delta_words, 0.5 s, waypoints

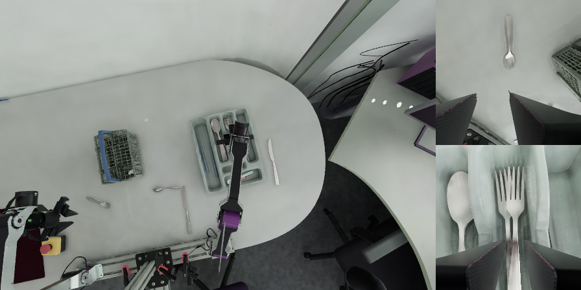R 71 1057 152, -7 94 34, 99 1 16, 23. L -574 913 -200, 27 96 -12, 42 -1 91, 34. Camera 1094, 0 99 10, 100 0 0

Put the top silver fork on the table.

R right 2 up 1 away 1 tipaway 0 close 23 L right 0 tipaway 0 open 1
